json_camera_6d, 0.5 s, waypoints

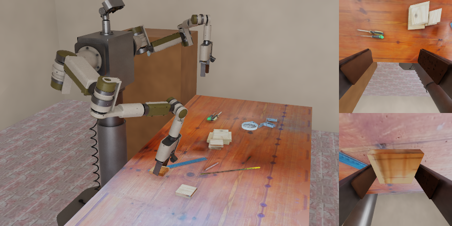R -43 250 1702, -32 84 43, -41 29 -86, 69. L 203 -233 2171, -3 93 36, -31 33 -89, 84. Camera 867, 0 -94 -34
{"right": {"position": [-0.043, 0.250, 1.702], "rotation": [0.854, 0.453, -0.257, -0.414, 0.290, -0.863], "gripper": 0.069}, "left": {"position": [0.203, -0.233, 2.171], "rotation": [0.949, 0.135, -0.284, -0.313, 0.332, -0.890], "gripper": 0.084}}

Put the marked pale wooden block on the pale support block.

{"right": {"position": [0.045, 0.270, 1.614], "rotation": [0.848, 0.458, -0.267, -0.425, 0.287, -0.858], "gripper": 0.028}, "left": {"position": [0.203, -0.233, 2.171], "rotation": [0.949, 0.134, -0.284, -0.313, 0.332, -0.890], "gripper": 0.084}}
